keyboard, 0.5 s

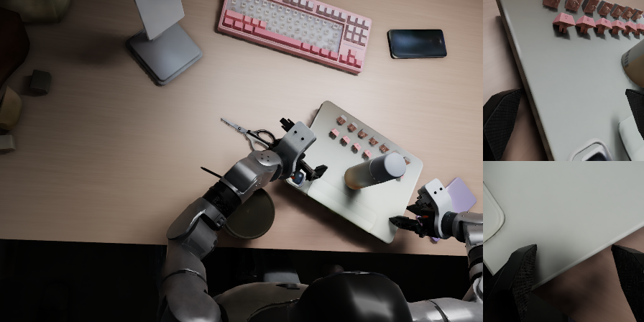R 565 836 31, -34 92 20, 88 23 42, 57. L 350 829 159, 82 51 28, 53 -46 -72, 82. Camera 884, 22 96 16, 97 -23 0

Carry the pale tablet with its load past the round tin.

R> d1 s1 x2 L> a1 f3
